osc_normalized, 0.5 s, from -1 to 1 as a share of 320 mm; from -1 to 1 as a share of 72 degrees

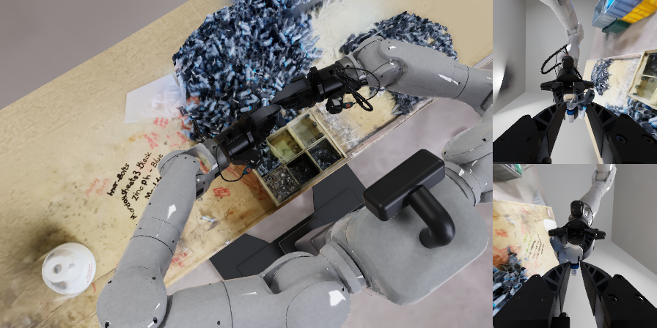R 360 -1 304, 21 98 -3, 17 -1 98, 16. L 336 17 298, 5 -99 -14, -19 12 -97, 39. Camera 111 250 1176, 18 -12 -98, -57 -82 -1

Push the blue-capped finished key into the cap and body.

[-0.005, -0.021, 0.002, 0.000, 0.000, 0.000, 0.62, 0.006, 0.020, 0.000, 0.000, 0.000, 0.000, 1.00]
